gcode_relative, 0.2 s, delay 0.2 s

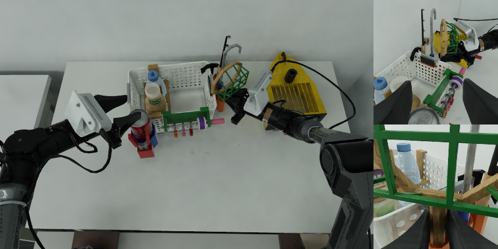R 460 -75 131, 54 83 -14, 84 -55 0, 14. L 315 164 304, 59 -75 -29, -78 -62 0, 49. Camera 3 14 854, 44 3 -90, 2 -100 -3

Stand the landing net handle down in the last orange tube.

T1 G91 G1 X0.0 Y-0.2 Z-0.6 A0.0 B0.0 C0.0 S0.0
T2 G91 G1 X0.0 Y0.0 Z0.0 A0.0 B0.0 C0.0 S48.6
